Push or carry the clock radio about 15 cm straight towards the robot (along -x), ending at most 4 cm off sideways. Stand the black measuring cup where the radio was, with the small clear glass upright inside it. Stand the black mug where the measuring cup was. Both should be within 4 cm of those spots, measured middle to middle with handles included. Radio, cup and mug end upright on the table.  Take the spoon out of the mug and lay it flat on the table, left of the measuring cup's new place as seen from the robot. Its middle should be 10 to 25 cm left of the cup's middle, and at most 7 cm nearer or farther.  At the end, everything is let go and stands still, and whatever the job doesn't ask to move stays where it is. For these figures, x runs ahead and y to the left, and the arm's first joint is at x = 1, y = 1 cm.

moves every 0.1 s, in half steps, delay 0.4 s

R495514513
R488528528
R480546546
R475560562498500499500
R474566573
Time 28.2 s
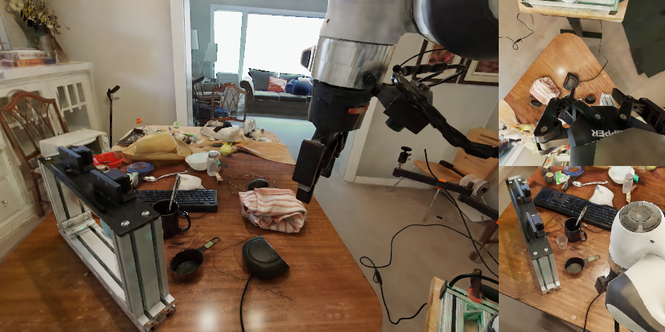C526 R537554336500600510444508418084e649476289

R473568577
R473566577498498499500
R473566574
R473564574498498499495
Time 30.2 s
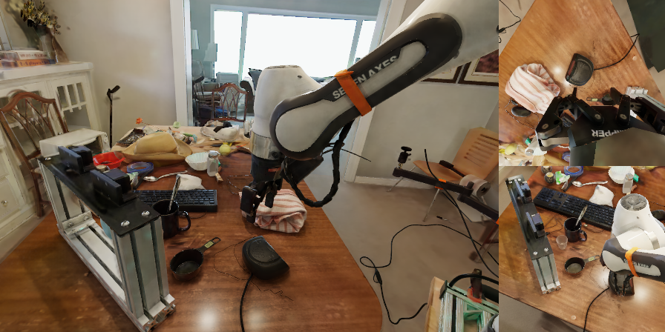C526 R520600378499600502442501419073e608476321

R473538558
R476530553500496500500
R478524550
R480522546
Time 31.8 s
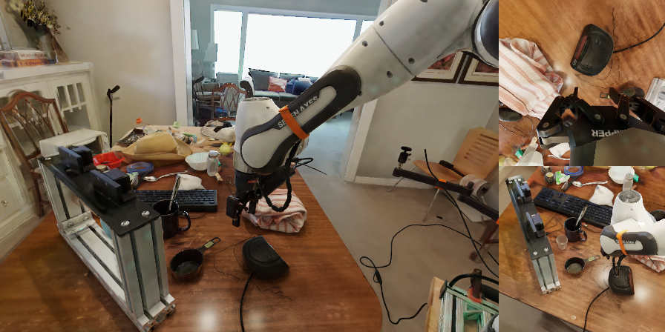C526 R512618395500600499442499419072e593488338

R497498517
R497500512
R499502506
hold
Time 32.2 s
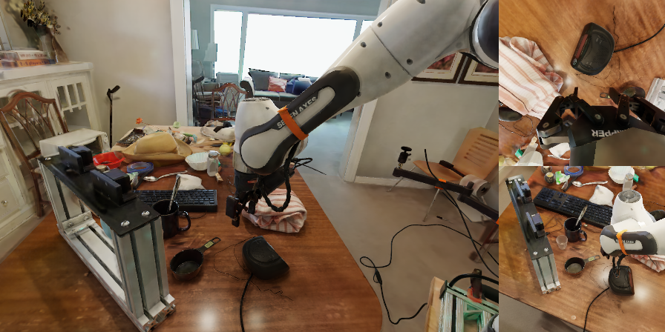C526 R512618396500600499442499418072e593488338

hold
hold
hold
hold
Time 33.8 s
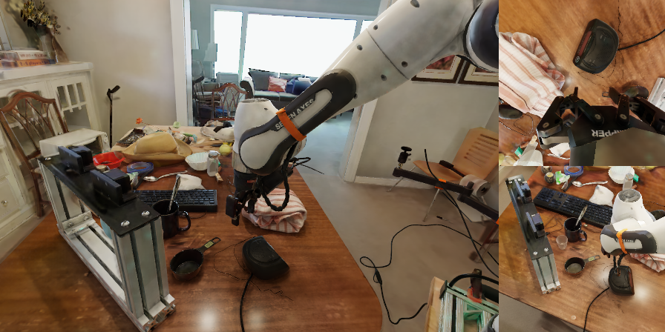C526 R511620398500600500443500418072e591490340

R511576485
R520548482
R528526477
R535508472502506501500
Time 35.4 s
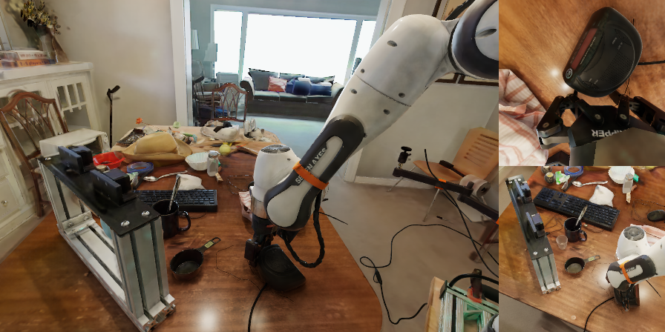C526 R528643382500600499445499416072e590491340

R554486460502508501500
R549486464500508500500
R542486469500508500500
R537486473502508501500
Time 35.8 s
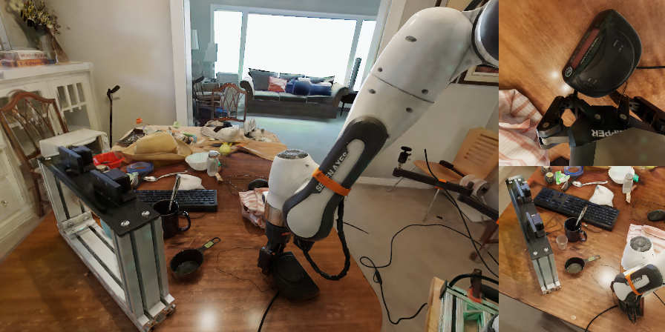C526 R536643376500600499445499416072e594487337

R534488474502506501500
R535490472502506501500
R535490472500506500500
R535490472500506500500
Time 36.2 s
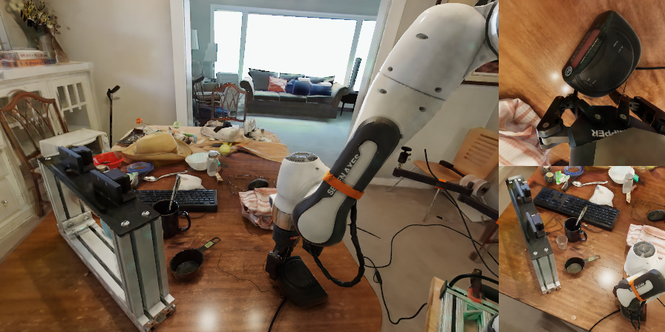C526 R540643373500600499445500416072e595485335

R530490476500506500500
R526490480500506500500
R522490483502506501500
R519490483502508501500
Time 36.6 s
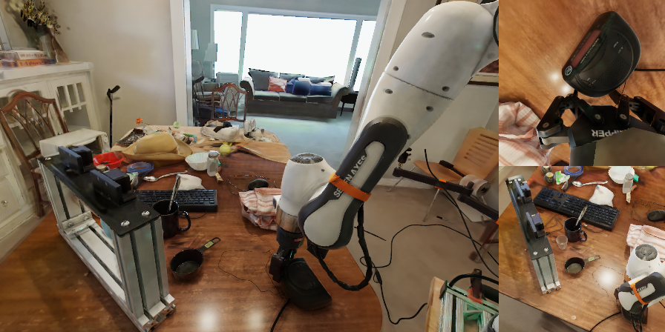C526 R542642371500600500445500416072e596485335

R518492485502508501500
R518492485500506500500
R515492486
R511492490
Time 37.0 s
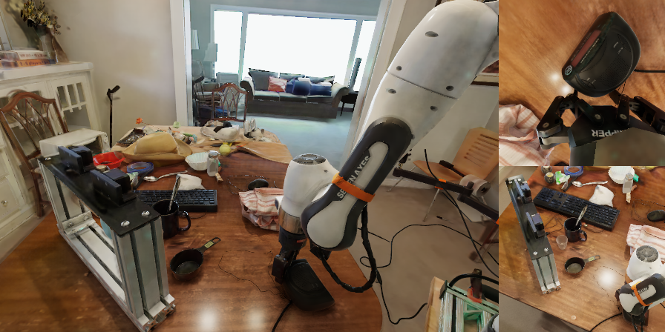C526 R543642371500600500445500416072e597484334

R503494495
R499496497
R496498500
R495500501
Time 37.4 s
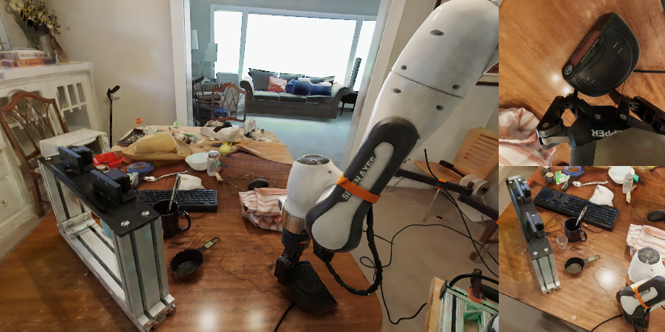C526 R545642369500600500443500418072e598483333

R495502501
R495502501
R495502501
R495502501
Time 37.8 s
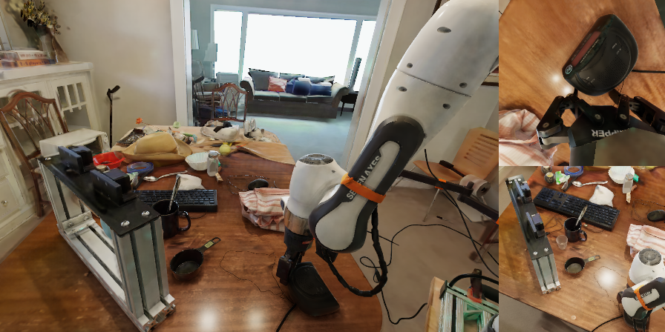C526 R545641368500600500443500418072e599482332

R495502501
R496502502
R496502502
R498502503
R498502503
R500502504
R500502504
R500504504
R501504503
R502504501
R500504500
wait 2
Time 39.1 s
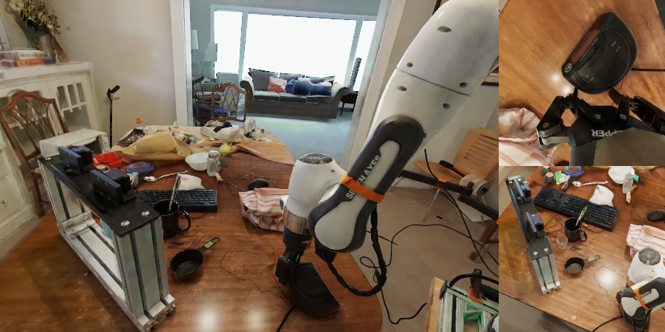C526 R545641369500600500443500418072e599483332

hold
hold
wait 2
R490480508
R479462516
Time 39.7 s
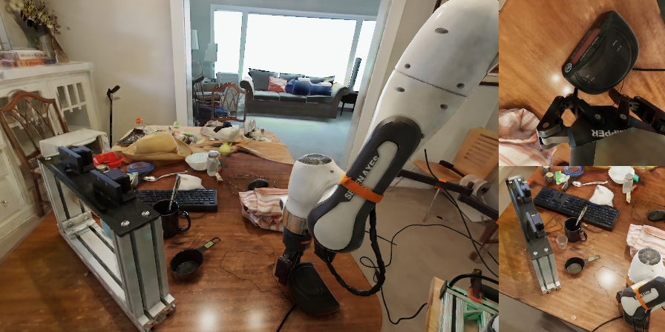C526 R545641369500600500443500418072e599483333

R459450522500496500500
R443440527499492502500
R427446522497482501492
R417458519495472501492
R412470516493464500492
R409480516492460502500
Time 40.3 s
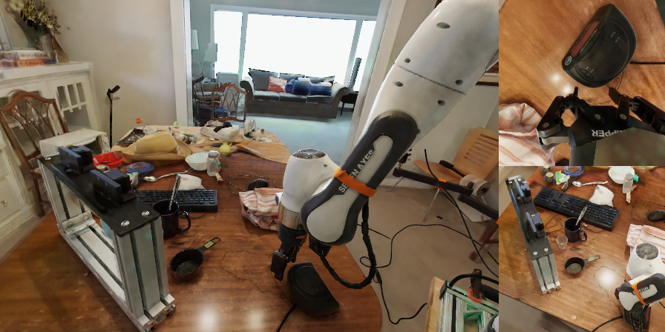C526 R540637372500600499443500418072e599483332

R407490517490454501495
R406496519487452502500
R403498520486448501494
R402498521486446501500
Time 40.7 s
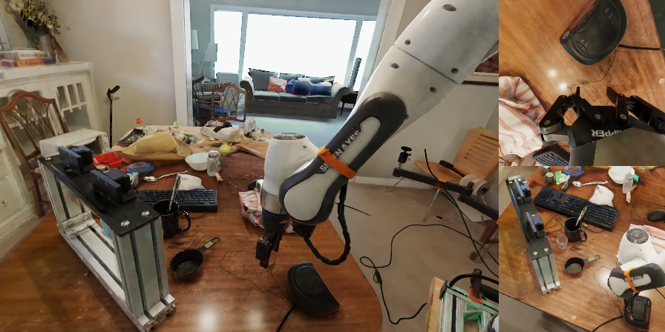C526 R527631373500600497455498411061e598483333

R399498522486446501494
R396498523486444501500
R396498523487444502494
R395498524487444502500
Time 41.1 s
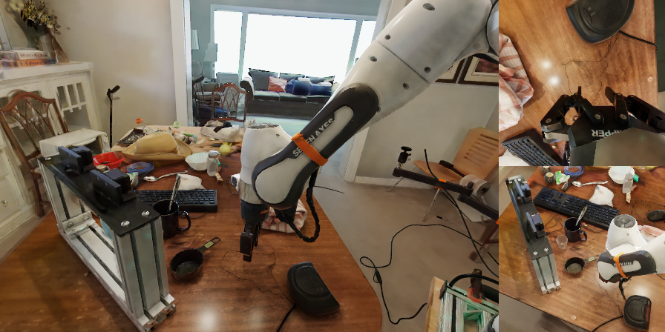C526 R514628375502600492477492403054e593488337

R399498526487444502495
R399498529490444501500
R397500533490448501495
R402502533493452500500
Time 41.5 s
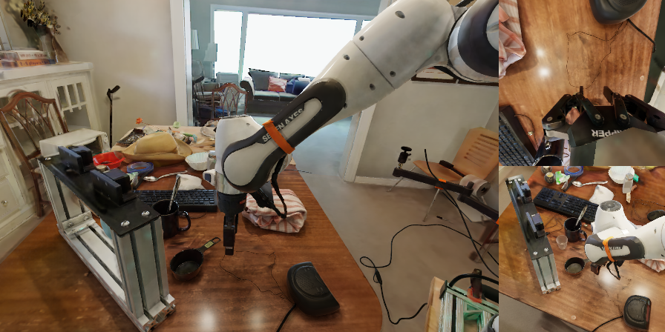C526 R500626376504599485503485401047e587495343

R422506531497464501500
R431510527500470500500
R440508523500474500500
R444506521501476498500
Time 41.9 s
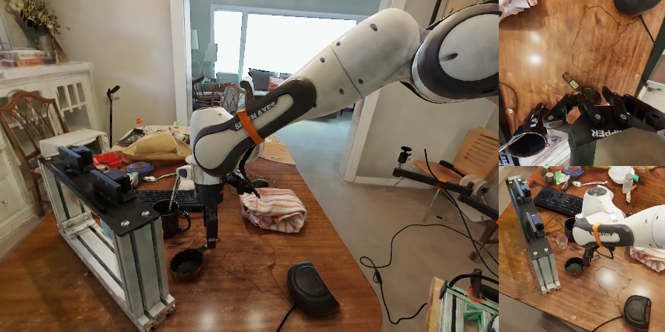C526 R487623378507597479527478406041e580504347

R448504521503478499500
R457506519503482499500
R464506518504484500495
R469508517504486500495
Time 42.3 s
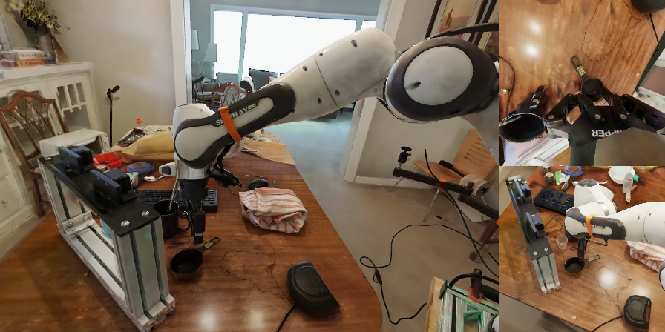C526 R479623379509597477537475410041e575512350

R472506516504486500500
R470506515505488499500
R470504515505488499500
R476506514505488499500
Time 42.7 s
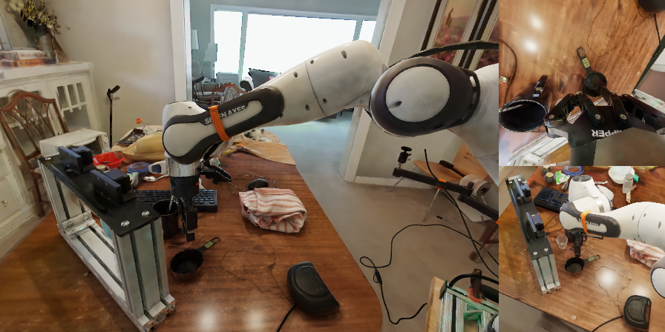C526 R475623380510597476541474413038e572518351

R481508512507490500500
R487508514507492500500
R491508511507492500500
R494506510507492500500
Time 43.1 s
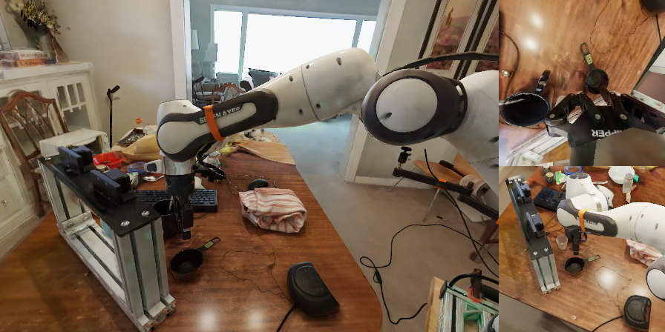C526 R472622381511596475543473414036e570522351

R494506510507492500500
R494506506505494499500
R495504504
R498502503
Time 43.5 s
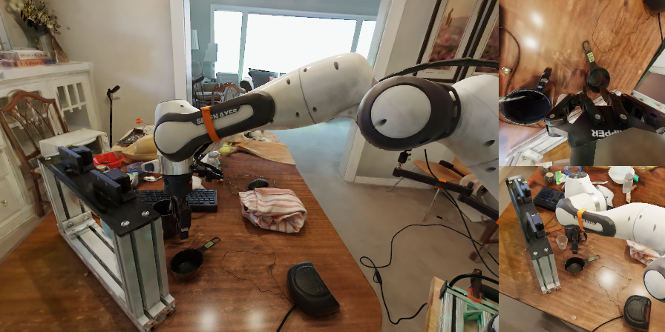C526 R471623382511596476545474414036e569524351

R500502504
R502500504
R502500504
R503498502
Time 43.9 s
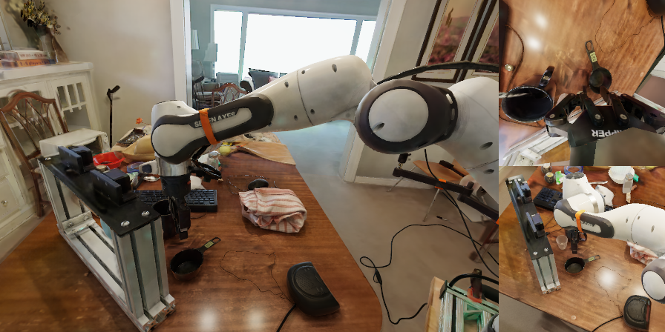C526 R470623382512597478547475415036e568525351

hold
hold
hold
hold
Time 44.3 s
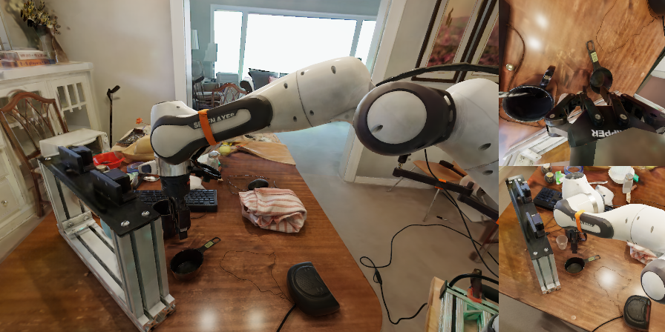C526 R470624382512597478547475415036e568526350

R503516495
R502532492
R502552489
R501566487
R501572487
R503572488
R502558489
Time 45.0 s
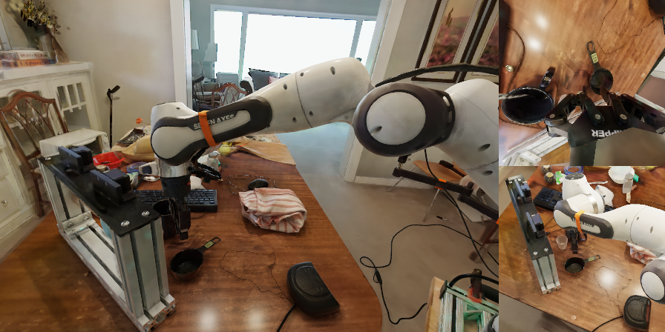C526 R470626382513597478547475415036e567527351

R502544492
R501532494
R500526496
R502518497502500504464
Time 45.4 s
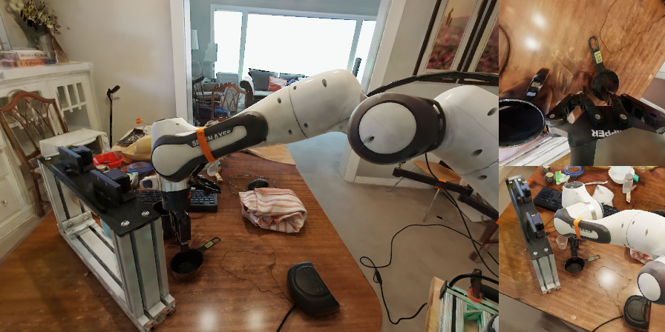C526 R471636380513597477547474415036e566530351

R501514498502500504464
R501510498502500504468
R500508500502500504477
R500506500502500504486
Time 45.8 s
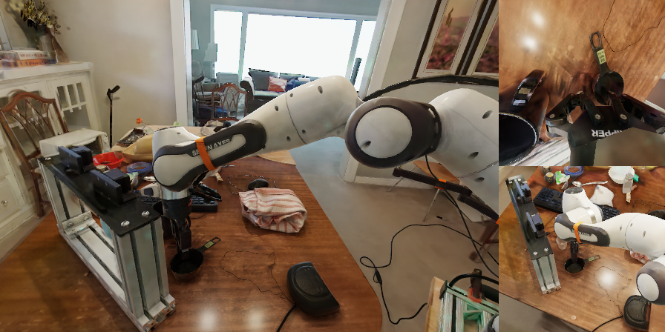C526 R471639379513596477547474415032e566531351

R500506500502500504495
R500506500503500502495
R503506499503502502495
R503506499
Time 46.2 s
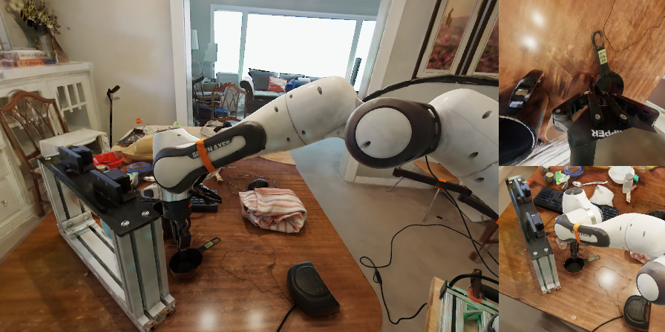C526 R471640379513597477547474416005e566531351

R503508499
R503508499
R502508501
R505490499
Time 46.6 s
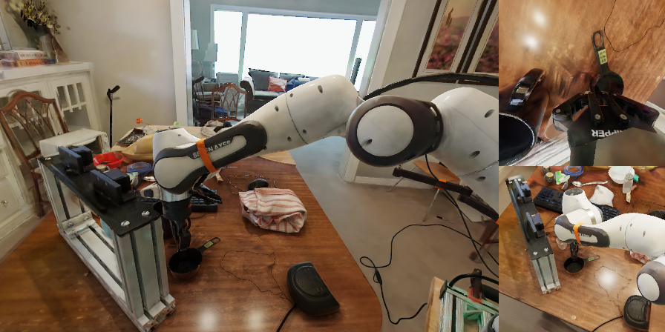C526 R471639379512597479548475416005e566530351

R509474496
R512458495
R514442492
R514446492
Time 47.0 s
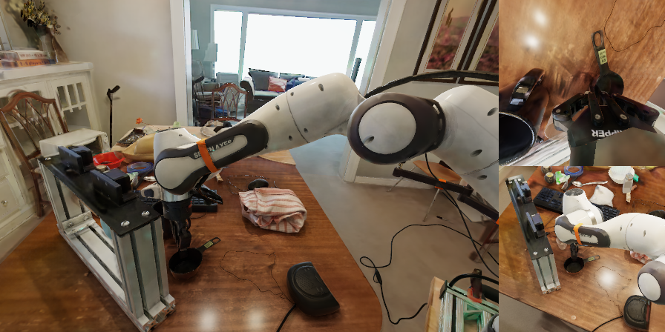C526 R471639379511597479548476415005e566529351

R512454491
R511466490
R509476489495504497495
R508480491495504497495
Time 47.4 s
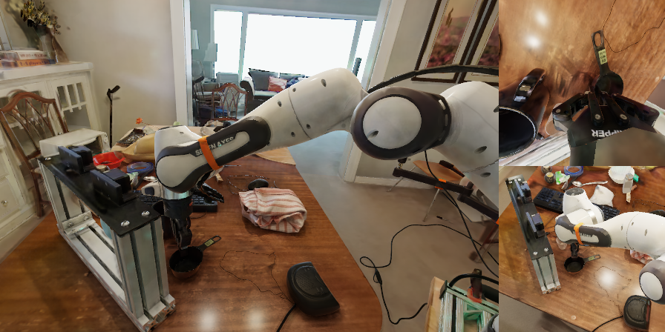C526 R471636379511597480548477415005e567526351

R505482491495504497495
R505484491
R502488492
R500492493
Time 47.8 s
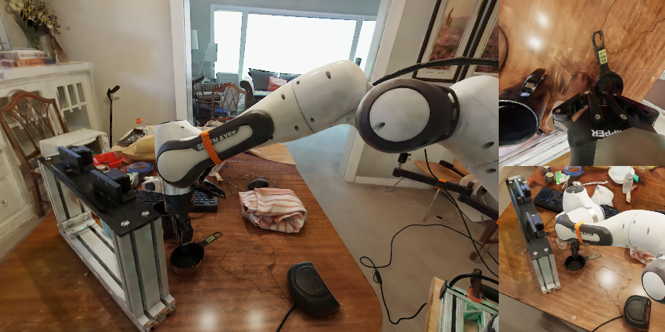C526 R472634379511597480548478415005e568524350

R499498495
hold
hold
hold
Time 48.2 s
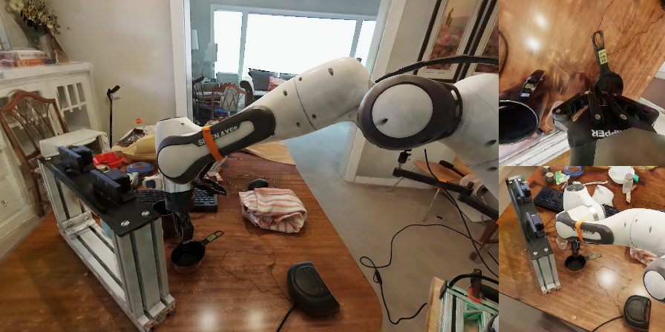C526 R473632378512597479547476415005e569523350

hold
R499502502
R498502503
R498502503
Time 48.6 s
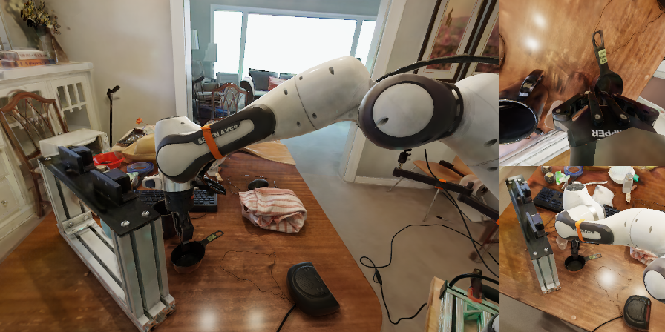C526 R473632378512597478547475415005e569523351

R498502503
R499502502
hold
R519502504
R540502507
R567502509
R584496510
R597490508
R605486503
R608484501502496504495
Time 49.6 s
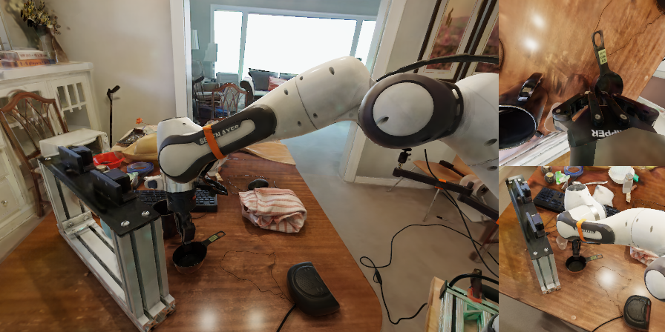C526 R475633379513597478546474415005e570522351

R609484496502494504496
R609486496502494504496
R607486495502494504495
R605488494502496504495
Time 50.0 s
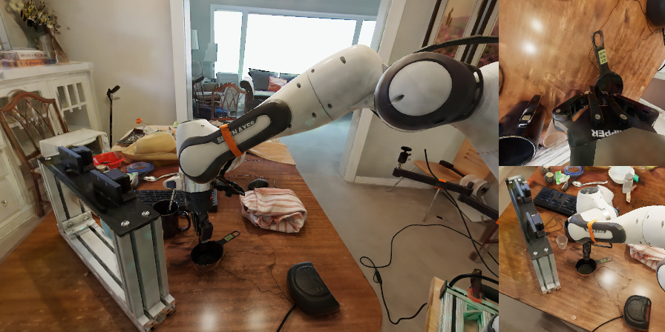C526 R488633382513596477544474414005e577513353

R600488496502496504496
R576488493502496504496
R561498494503494506496
R548506493503494506495
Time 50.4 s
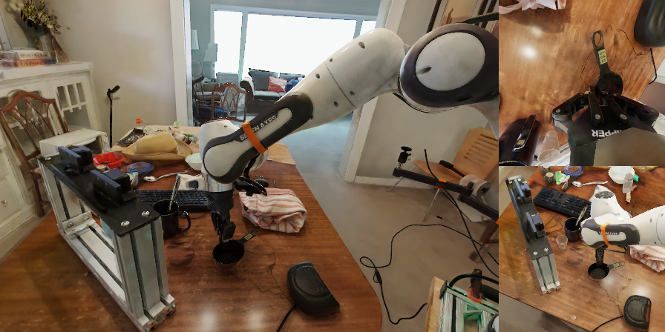C526 R503633383513596477545473415005e584505353

R542514492503494506496
R529510494501496505496
R519512495502496504495
R508512498502496504495
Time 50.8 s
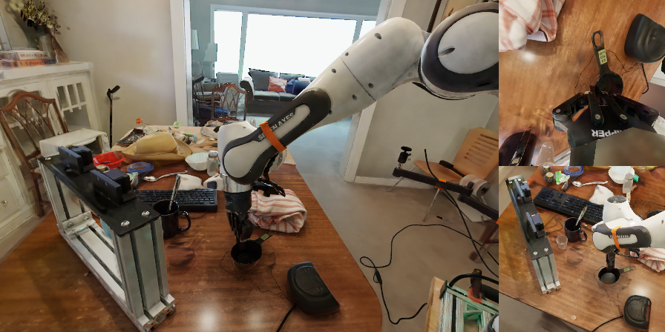C526 R513634384513596477545474414005e589500352

R504512498504496505496
R502516501504496505496
R502514501504496505496
R501516503502496504496
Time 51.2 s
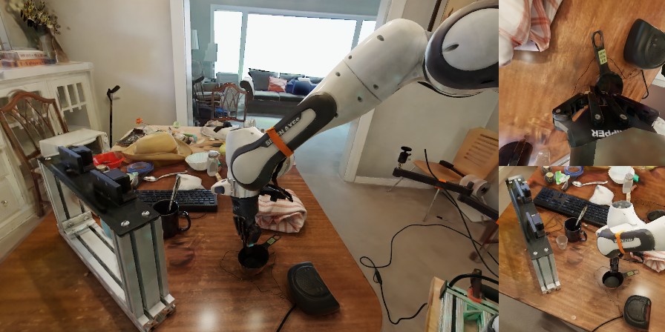C526 R517636383513596477544473415005e590499352

R500520504502496504496
R499520506502496504496
R498520508502494504496
R498516508504494505496
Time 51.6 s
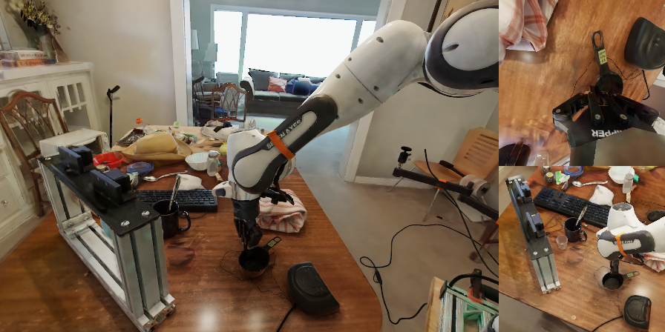C526 R517638382513596477545474414005e590499352

R498512508504494505524
R497510510504494505524
R498510508504494505521
R498510508502494504512
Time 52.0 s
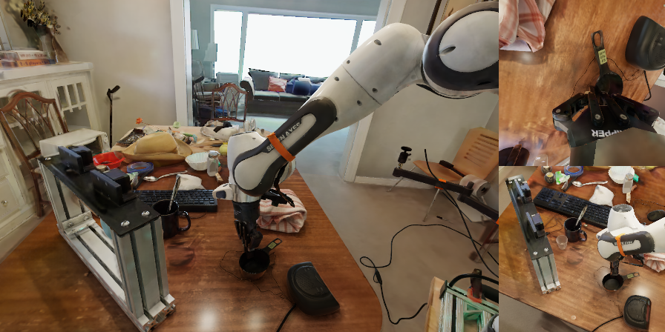C526 R518639382513596477545473415005e590500353

R499510506
R500506504
R501504503
hold
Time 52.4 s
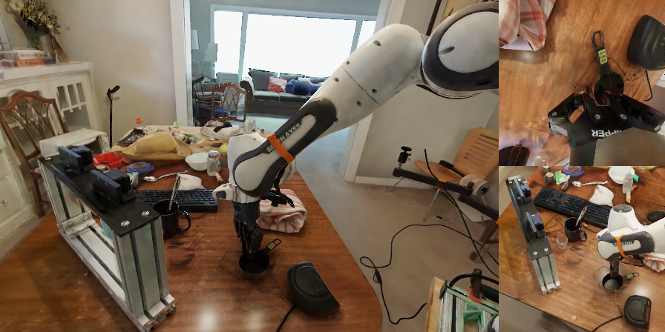C526 R517640383512597477546475415028e589500353

hold
hold
hold
hold
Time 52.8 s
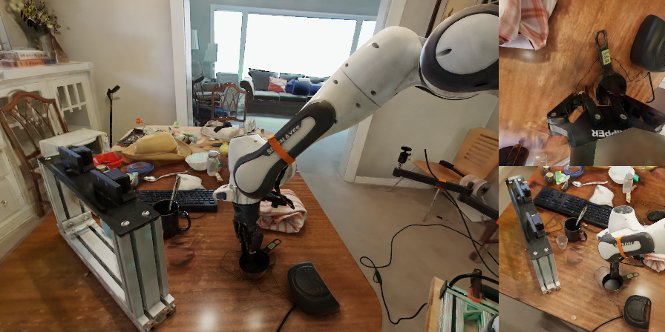C526 R517641383511597478547475415028e589500353

hold
hold
hold
hold
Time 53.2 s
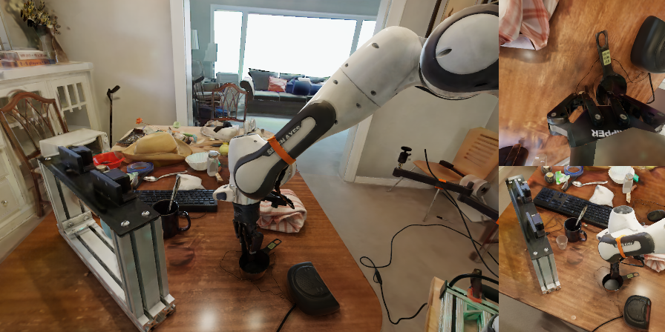C526 R517641383511597478548475416028e590500353

R497476505
R495454509
R484424519501504498500
R475398527501506498500
R461400531502522501500
R448412530501538505500
R440434523500550507500
R441452518499554509500
R442464517499558509500
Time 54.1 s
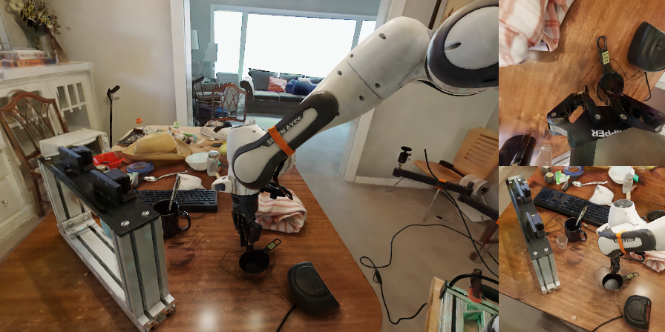C526 R515633387511597480547478415028e590498351

R441470518501558510500
R442472520501560510500
R442472520503560511500
R444470521502560513500
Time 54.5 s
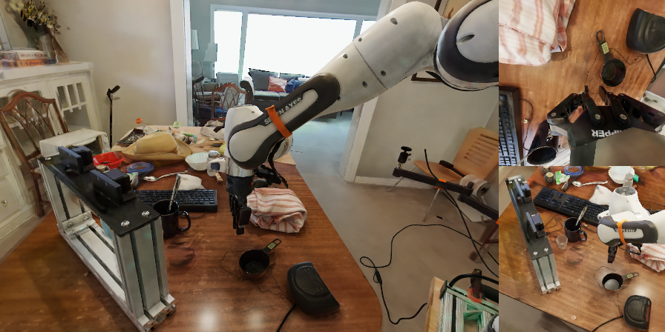C526 R507623392502598483526483405028e591496350

R447470520502560513500
R449470519503560511505
R452470518503560511505
R451468516503560511500
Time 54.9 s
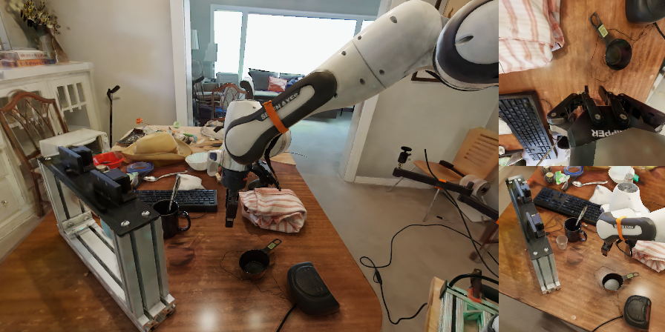C526 R499621396493599487500487401028e591496349

R451468516500560512500
R454470515500560512500
R455470518502560513500
R457472519503560511500
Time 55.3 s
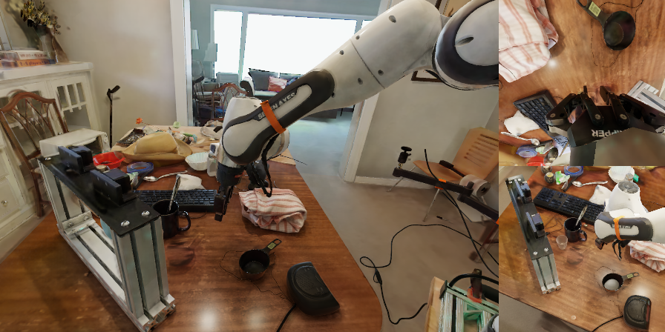C526 R492618400484599494474490404033e589496347

R457472519503560511500
R457472519503558511500
R457472521503558511500
R456472523503558511500
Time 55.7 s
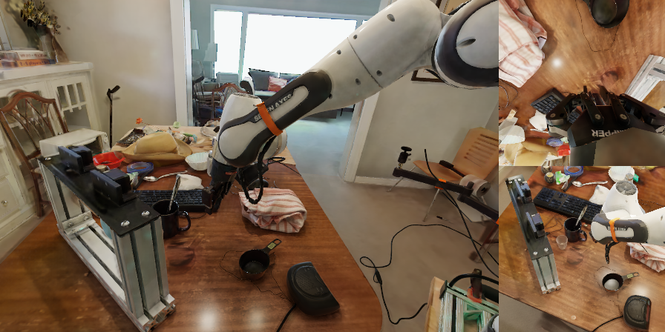C526 R486615403478597502449490414033e587496345

R457474526504558509500
R456476528504558509500
R453480528506558510500
R449482532506558510504
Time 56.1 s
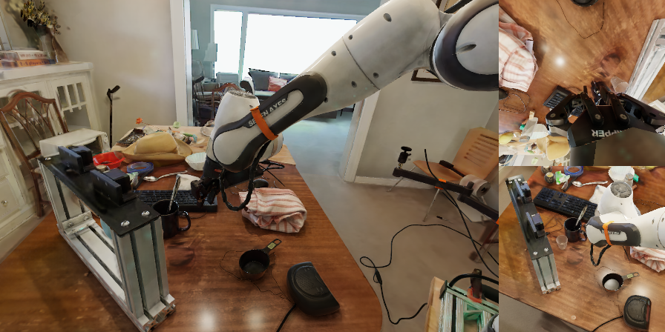C526 R481612405474596510431489429033e584496341

R445486535507558509500
R441488537507558509500
R437488540507558509500
R440490539505552507500
